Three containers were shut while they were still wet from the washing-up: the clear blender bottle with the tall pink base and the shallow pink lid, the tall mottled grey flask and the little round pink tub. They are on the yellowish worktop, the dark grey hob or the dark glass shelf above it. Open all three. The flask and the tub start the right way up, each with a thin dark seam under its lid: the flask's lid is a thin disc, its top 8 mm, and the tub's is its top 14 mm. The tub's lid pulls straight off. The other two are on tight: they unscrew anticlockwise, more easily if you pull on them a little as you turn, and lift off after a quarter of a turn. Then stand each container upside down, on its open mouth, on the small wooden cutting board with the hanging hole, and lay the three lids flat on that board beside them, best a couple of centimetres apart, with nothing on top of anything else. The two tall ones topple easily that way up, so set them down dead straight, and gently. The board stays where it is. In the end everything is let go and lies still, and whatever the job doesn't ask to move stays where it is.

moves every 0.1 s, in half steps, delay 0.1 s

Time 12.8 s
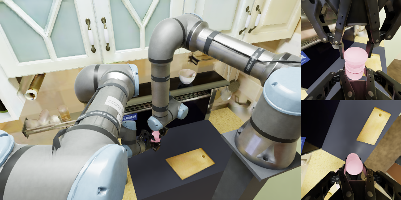C537 R508715447489599494575504434060 L508730449555551566575505434059

R501484504
R501492504
R501494503
R501496503
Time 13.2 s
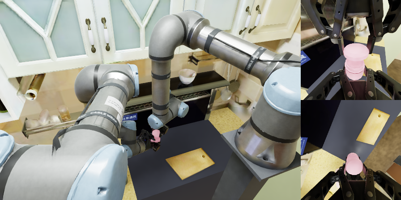C537 R508713447489599494575504434060 L508730449555551566575505434059

R501496503
R499496504
R499496504
R499496504
R499496504
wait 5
R518494504501496498490
R538490506501492498490
R570502513501486498490
R597518518501480498490
R621556522501472498490 L503504499496496492490
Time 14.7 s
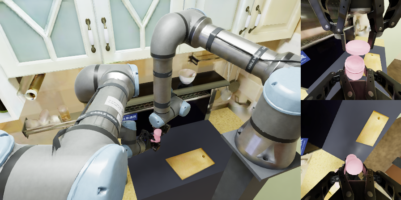C537 R512712448490599494577504436060 L508730449555551566575505434059

R637590525503464497490 L505506497491492482490
R640632524504460495490 L512510496485486470490
R637662525504458495490 L518516491479480457490
R631682523506456494490 L521522488471474442490
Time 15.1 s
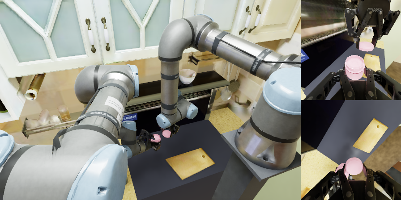C537 R529723452492599494586504449060 L509731449557549566577496437059

R625696523506456494490 L526524486465468429490
R624702521506456494490 L529528482458464416490
R622704520506456494490 L532530481453462408490
R623706518506456494490 L532530481450462403490
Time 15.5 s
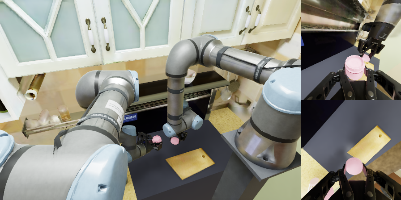C537 R544746455495600495594503465060 L512733448561541568579464451059

R625706517506454494490 L534532480448464398490
R620704515506456494490 L530530479446466397490
R614700513508458494490 L529530478446468396490
R588682508506468496490 L527528477445472395490
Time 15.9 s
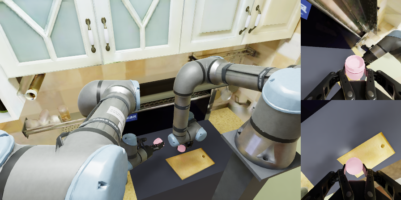C537 R556768458498600497598501481060 L516736446565530570564429471059

R566664503505476497490 L525528477445474395490
R542628499503486499490 L521526475445478395490
R527596496501492498490 L516524476445478395490
R515562494 L513522475445482393490
